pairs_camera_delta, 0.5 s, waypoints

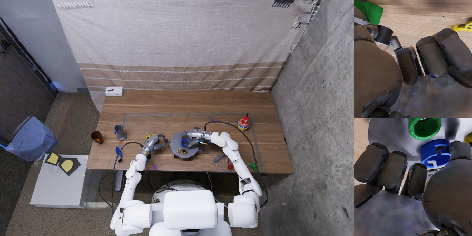R 61 177 1432, -45 66 61, 45 75 -48, 50, tips -54 -135 234, -55 -196 235, -22 -142 136, 2 -144 130, 17 -149 127. L -83 171 1475, 69 21 70, -28 -80 52, 22, tips -71 154 213, -70 187 215, -40 150 120, -16 154 117, 1 158 112. Camera 1402, -2 -54 -84

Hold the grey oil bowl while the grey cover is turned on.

R: position x=+0 y=+2 z=-1 rotation rx=-0.1 ry=+5.9 rz=+9.8 grip=-47 thumb thumb_x=+0 thumb_y=+0 thumb_z=+0 index index_x=+0 index_y=+1 index_z=+0 ring ring_x=+0 ring_y=+0 ring_z=+0 | L: position x=+0 y=+0 z=+0 rotation rx=+0.1 ry=+0.0 rz=+0.0 grip=-22 thumb thumb_x=+0 thumb_y=-1 thumb_z=+0 index index_x=+0 index_y=-1 index_z=+0 little little_x=+0 little_y=+0 little_z=+0
